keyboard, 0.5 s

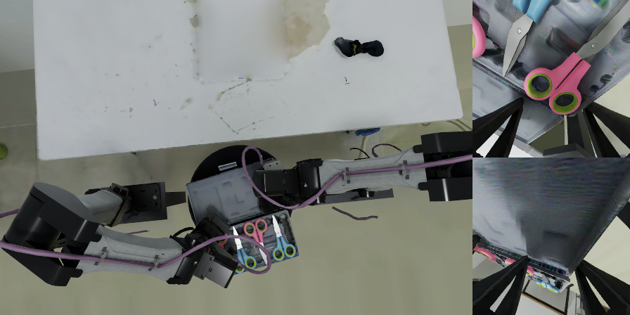R 87 829 -35, -23 92 -33, 90 33 28, 67. L -87 831 -114, 11 99 12, -63 17 -76, 83. Camera 851, -2 99 11, 100 2 0

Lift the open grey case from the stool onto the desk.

R> a5 r50 w72 j1 x1 L> d5 r59 w72 e3 l2 x1
